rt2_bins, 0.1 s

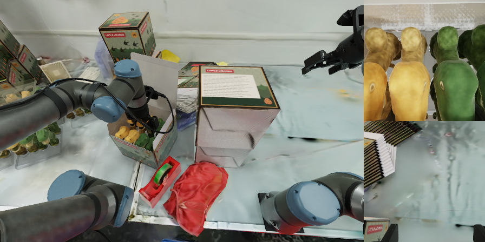R 376 -435 420, 46 2 -89, 4 -100 0, 87. L 281 195 170, 1 0 -100, -34 -94 0, 80. Camera -118 0 756, 61 4 -79, 6 -100 -1

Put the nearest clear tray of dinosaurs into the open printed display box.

0 128 128 128 128 128 128 2 128 128 127 128 128 128 139
